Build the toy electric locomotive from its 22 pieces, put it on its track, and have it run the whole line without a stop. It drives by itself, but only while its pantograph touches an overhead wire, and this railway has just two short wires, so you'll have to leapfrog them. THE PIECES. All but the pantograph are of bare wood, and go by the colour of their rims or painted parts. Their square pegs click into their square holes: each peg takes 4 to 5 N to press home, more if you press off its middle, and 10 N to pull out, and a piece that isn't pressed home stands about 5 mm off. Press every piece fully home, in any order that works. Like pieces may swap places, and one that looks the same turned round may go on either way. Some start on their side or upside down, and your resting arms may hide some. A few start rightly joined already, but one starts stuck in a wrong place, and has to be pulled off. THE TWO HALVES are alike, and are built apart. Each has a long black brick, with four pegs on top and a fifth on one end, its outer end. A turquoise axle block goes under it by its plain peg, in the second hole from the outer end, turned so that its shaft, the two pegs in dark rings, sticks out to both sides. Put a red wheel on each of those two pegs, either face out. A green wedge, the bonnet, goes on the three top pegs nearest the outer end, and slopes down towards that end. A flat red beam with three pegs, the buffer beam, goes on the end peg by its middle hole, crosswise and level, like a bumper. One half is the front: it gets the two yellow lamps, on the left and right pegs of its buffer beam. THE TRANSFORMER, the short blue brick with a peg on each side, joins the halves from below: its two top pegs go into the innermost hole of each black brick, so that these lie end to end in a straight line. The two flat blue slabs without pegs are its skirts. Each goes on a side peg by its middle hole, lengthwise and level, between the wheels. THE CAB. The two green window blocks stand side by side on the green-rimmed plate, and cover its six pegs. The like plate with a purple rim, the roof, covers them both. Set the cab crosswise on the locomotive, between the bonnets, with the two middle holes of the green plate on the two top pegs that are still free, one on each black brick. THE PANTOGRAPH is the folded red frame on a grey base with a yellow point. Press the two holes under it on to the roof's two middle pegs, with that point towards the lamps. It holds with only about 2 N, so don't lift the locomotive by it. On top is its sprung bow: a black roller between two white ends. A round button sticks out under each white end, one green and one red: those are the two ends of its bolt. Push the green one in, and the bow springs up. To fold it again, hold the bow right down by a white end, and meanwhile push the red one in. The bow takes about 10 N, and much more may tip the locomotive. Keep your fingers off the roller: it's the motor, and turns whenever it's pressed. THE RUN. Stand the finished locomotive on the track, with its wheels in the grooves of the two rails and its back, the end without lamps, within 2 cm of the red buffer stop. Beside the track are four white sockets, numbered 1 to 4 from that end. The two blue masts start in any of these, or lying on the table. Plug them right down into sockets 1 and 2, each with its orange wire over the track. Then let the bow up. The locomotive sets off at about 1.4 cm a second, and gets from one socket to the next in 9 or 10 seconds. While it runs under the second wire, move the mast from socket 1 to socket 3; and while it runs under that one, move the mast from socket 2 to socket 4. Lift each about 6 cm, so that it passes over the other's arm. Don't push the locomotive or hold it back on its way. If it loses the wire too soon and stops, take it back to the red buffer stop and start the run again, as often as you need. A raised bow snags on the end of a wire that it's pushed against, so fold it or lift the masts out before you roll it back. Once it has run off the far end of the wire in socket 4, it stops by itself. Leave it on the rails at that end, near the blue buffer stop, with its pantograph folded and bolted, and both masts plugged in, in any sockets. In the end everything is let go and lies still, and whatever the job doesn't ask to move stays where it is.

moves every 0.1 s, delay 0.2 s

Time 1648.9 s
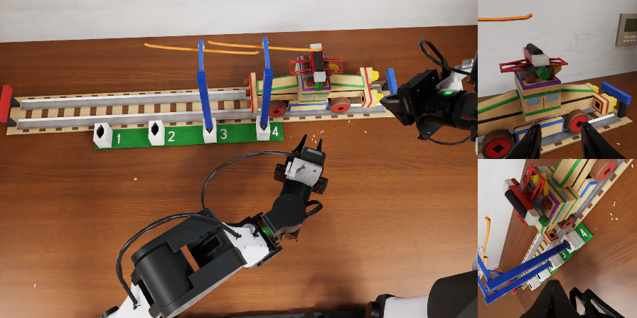C569 R566659343453570554542571444000 L538682335535495594594497465029

R498479499508498501500 L491501507501495503500
R498479499508498501500 L491501508501495503500
R498479499508498501500 L491501508501495503500
R498479499508498501500 L491500508501495503500
R498479499508498501500 L491500508501495503500
R498481500507498501500 L491500508501495503500
R498486501506498501500 L491500508501495503500
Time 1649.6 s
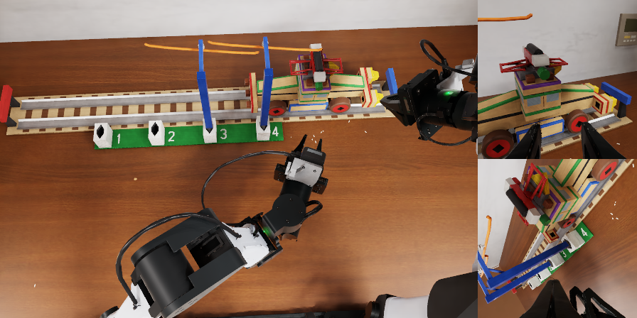C569 R566658343452569554542572445000 L538682335535495594594497465029

R499491502504499501500 L491501508501495503500
R500493502503499501500 L493500506501495503500
R500494502 L495500505501496502500
R500494502 L496500505500497501500
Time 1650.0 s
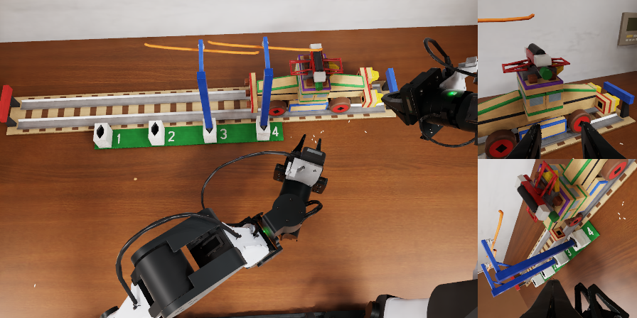C569 R565655342451567556542575449000 L537682335534495594594499466029

R500494502 L496500505
R501494502 L497500505
R501494502 L497500504
R501494502 L497500504
R500495502 L497500504
R500495502 L497500504
R500495502 L497500504
R500495502 L498500504
R500495502 L498499504
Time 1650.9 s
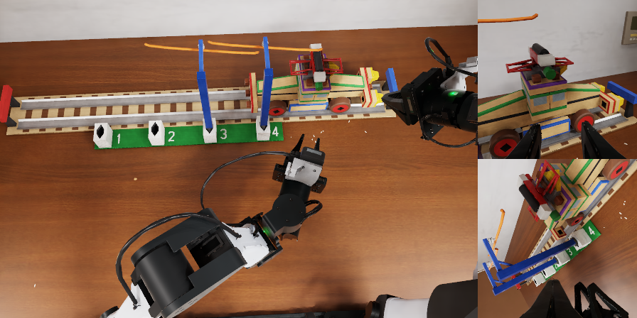C569 R565655342450566556542575449000 L537683335532495595595500468029

R500495502 L499499504
R500495502 L499499504
R500495502 L499498504
R501495502 L499499504
R501496502 L499498504
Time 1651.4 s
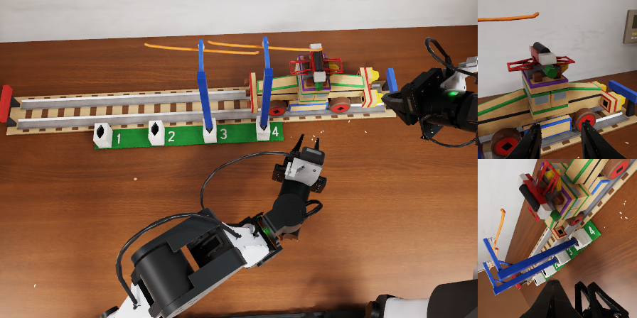C569 R565655342450566556542575449000 L537683335532496595595500468029

R501498501 L499498504
L499498504
L499498503
L499498504
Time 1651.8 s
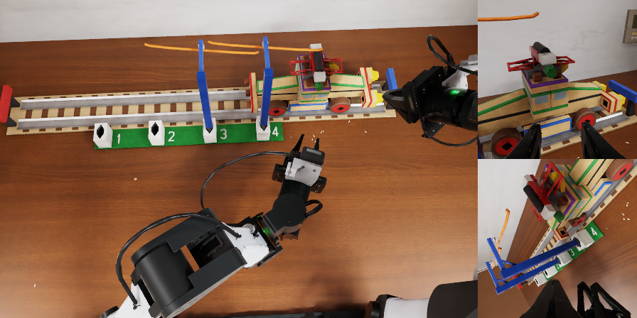C569 R565654343450565557542576450000 L537683335532496595595500468029

R500500501500500499540 L499498503501499500540
R500500501500500499540 L499498503501499500540
R500501500500500500540 L499498503501499500540
R500502500500500500540 L499498503501500500525
R500502500500500500540 L499499503501500500513
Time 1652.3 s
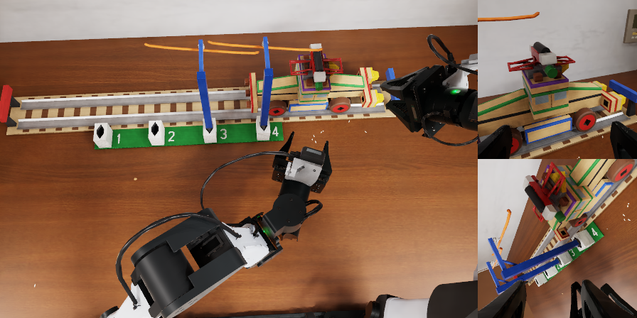C569 R565653343450565557542576451044 L537683335531496595595500469074

R500502500499500500525 L499498503
R500502499499500500510 L500499502
R500502500 L500499502
R500502500 L500499502
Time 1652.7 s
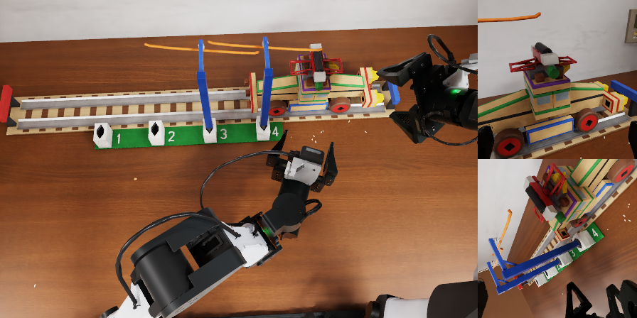C569 R565653343450565558542576451092 L536683336531496595595501469092

R500502499 L500499502
R500502499 L500499502
R500502500 L500499502
R500502500
R500502500
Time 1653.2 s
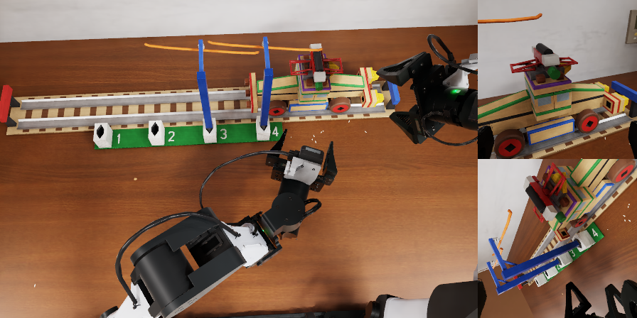C569 R565653343450565558542576451093 L536683336531495595595501469092

R500502500
R500502500 L502500500
R500502500 L502500500
R500502500 L502500500
R500502500
R500502500
R500502500
R500502500
R500502500 L501502500
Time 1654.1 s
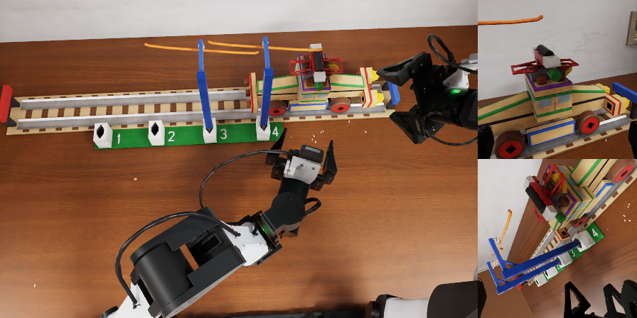C569 R565653343450565558542576451093 L536682336531495595595500469092

L501502500
L501502500
L501502500
L501502500
L500503500
L500503500
L500503500
L500503500
L500503500
L500503500
L500503500
L500503500
L500503500
L500502500
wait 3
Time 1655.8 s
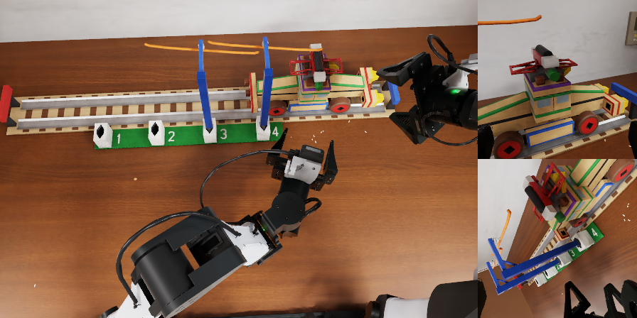C569 R565654343450565557542576451093 L536682336531495595595500469092

hold
hold
hold
hold
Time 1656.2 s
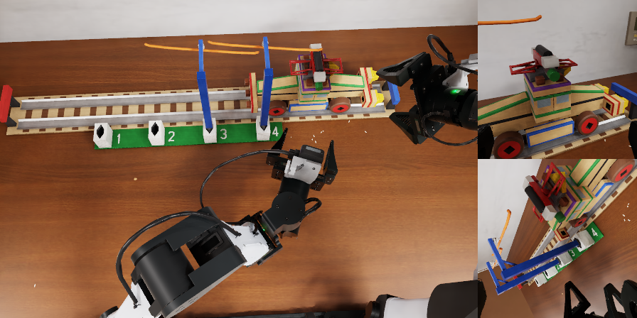C569 R565654343450565557542576451093 L536682336531495595595500469092

hold
hold
hold
hold
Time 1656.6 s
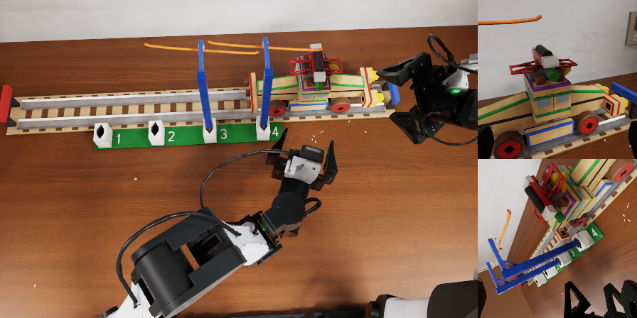C569 R566654343450565557542576451093 L536682336531495595595500469092

hold
hold
hold
hold
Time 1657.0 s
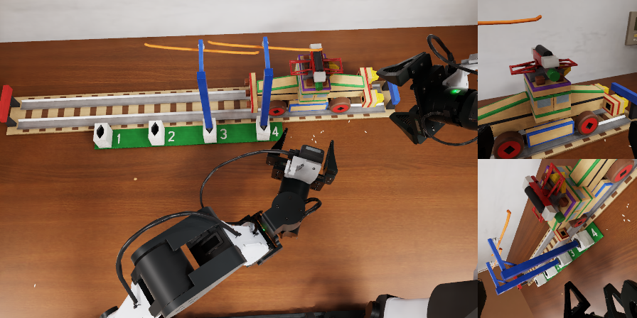C569 R566654343450565557542576451093 L536682336531495595595500469092

done
